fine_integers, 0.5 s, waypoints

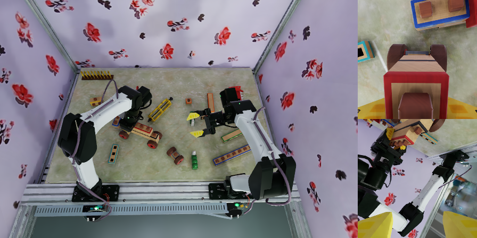R 220 -115 236, -6 92 -38, -86 -24 -44, 48. L 296 170 94, 2 28 -96, 92 -38 -10, 31. Camera -121 -44 912, 48 -3 -88, -2 -100 2
22018,-11545,23632,-17864,9865,7279,4793,29568,16961,9440,-24185,-15983,-2519,3134

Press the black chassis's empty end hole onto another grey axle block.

22025,-11532,23693,-17835,9926,7333,4790,29639,17147,9043,-24328,-16021,-2426,0
